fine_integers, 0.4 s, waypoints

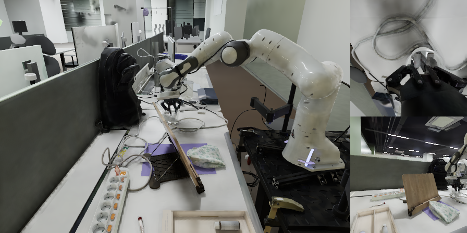R 558 -502 62, -18 -9 -98, 98 -6 -18, 31. Camera 488 801 604, 4 -92 -40, -100 -5 0
55781,-50231,6213,-22234,-21093,2998,3087

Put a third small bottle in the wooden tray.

55646,-50561,4341,-22283,-21096,2936,3069
